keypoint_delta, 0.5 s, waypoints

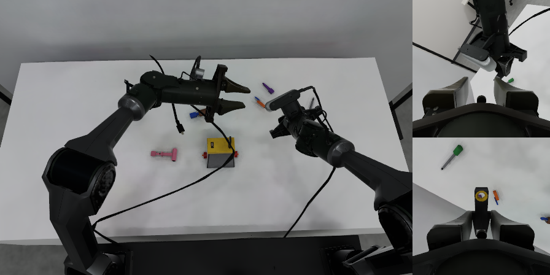R 226 774 381, 4 78 62, -87 33 -36, 25. L 75 641 369, 94 34 8, -23 79 -57, 35. Camera 954, -2 93 38, 100 2 0

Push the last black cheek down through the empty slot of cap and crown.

R471455480443474525496467535 L500500500501496502499503497
